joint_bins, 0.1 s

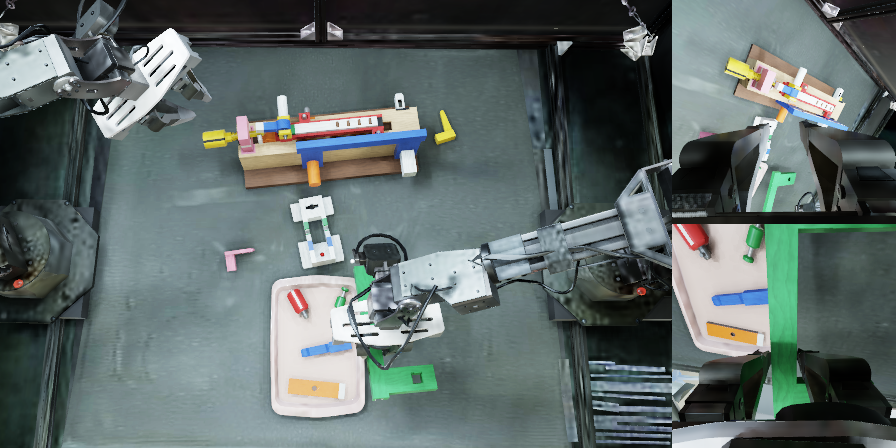R joints 12 8 19 18 54 88, -144 -85 106, -27 10 -96, 7 -99 -12, 23. L joints 27 -20 21 4 61 -98, 166 161 274, 26 -40 -88, 49 -73 48, 25. Camera -180 -17 993, 25 -1 -97, 1 -100 1

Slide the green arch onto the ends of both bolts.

125 127 127 131 128 121 0 122 127 130 129 123 123 108
